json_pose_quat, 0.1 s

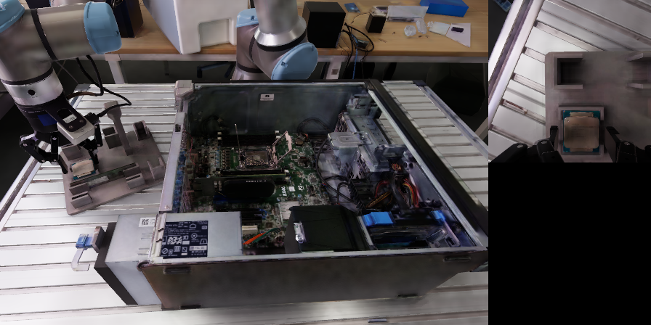R 327 -418 17, 0 0 -100, -41 91 0, 57. Camera 766 -94 464, -69 6 -72, 6 100 3
{"arm": {"position": [0.327, -0.418, 0.017], "rotation": [0.000, -0.207, 0.978, 0.002], "gripper": 0.057}}

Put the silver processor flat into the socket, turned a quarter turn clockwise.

{"arm": {"position": [0.327, -0.418, 0.013], "rotation": [0.000, -0.207, 0.978, 0.003], "gripper": 0.058}}
